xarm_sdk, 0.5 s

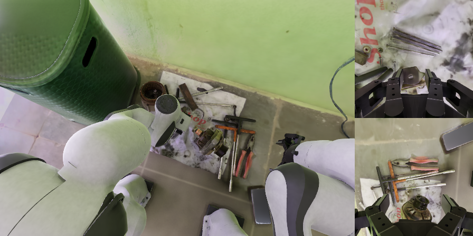R 335 -228 335, 3 0 -100, -100 0 -3, 85. L 362 165 68, -2 0 -100, -99 12 2, 36. Camera 231 80 921, 20 7 -98, 34 -94 0
right.set_servo_cartesian([335.3, -228.2, 334.8, -178.3, -0.3, -89.7])
right.set_gripper_position(850)
left.set_servo_cartesian([362.5, 164.7, 67.6, 179.1, -0.3, -97.1])
left.set_gripper_position(358)

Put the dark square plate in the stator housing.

left.set_servo_cartesian([359.3, 167.2, 73.2, 180.0, -0.1, -97.1])
left.set_gripper_position(0)
